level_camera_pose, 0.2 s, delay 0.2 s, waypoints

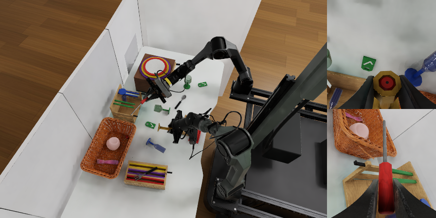R -92 956 643, -78 25 -57, -55 -70 45, 15. L 37 1004 489, -47 85 23, -14 19 -97, 27. Camera 1107, 0 85 52, 100 0 0
R477739411422525443445430545015 L509751372453585523486519403027

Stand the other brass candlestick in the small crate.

R477739411422525442444430544000 L508741369454586520520532408000
